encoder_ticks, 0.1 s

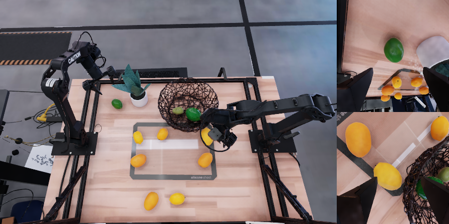R joints 0 77 58 -50 0 -46, 3 -167 150, 0 34 -94, 70 68 25, 61. L joints 81 111 83 -83 25 -33, 261 342 120, -38 -37 -85, 50 -85 15, 74. Camera -292 23 1014, 42 0 -91, -1 -100 -1
2049,2926,2705,1476,2048,1521,61,2964,3310,2991,1106,2336,1674,74

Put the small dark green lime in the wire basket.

2049,2926,2705,1476,2048,1521,62,2966,3366,2990,1119,2339,1663,76
